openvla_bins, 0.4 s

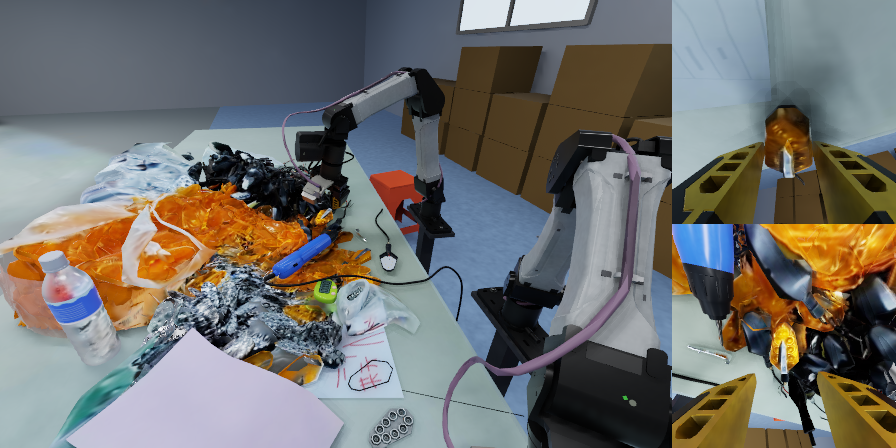R -32 -69 922, -17 75 64, -87 -42 26, 61. L 245 359 343, 20 93 32, 51 -38 77, 48. Camera 503, -1 -87 -49

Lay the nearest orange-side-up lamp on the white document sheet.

128 128 128 128 128 128 165 128 128 127 128 128 128 101
